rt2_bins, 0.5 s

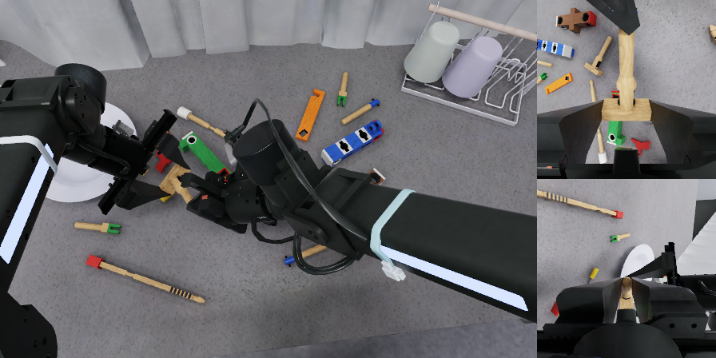R 357 50 209, 34 70 -63, 27 57 78, 12. L 428 74 169, -11 -51 -85, -48 78 -40, 50. Camera 157 6 756, 36 -11 -92, -29 -96 1

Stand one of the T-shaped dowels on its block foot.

0 129 127 128 128 128 127 255 128 127 128 127 128 126 67
